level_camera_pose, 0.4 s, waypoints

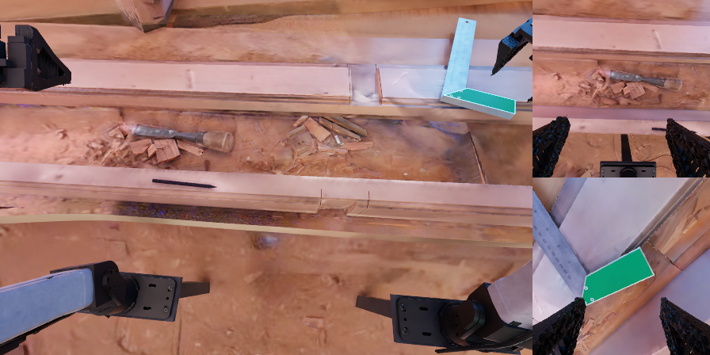R 410 374 316, 6 100 3, 55 0 -83, 71. L -322 261 254, 6 89 45, 100 -2 -8, 94. Camera 569, -4 93 37, 100 4 0
R602594329506600503555500417071 L420565313506589545600498492094

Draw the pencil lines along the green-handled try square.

R601592331482598512588521458072 L429571308536581547588488453036
